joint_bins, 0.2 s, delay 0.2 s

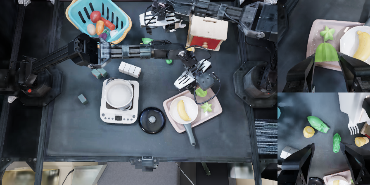R joints -23 20 -10 -4 75 60, 190 -40 128, 9 2 -100, 15 -99 -1, 52. L joints 5 54 -48 -32 59 68, -46 -207 75, -42 -47 -78, -62 77 -13, 40. Camera -314 27 1000, 27 1 -96, 1 -100 -1

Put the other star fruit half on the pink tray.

128 128 127 128 128 128 219 129 133 122 127 129 128 0
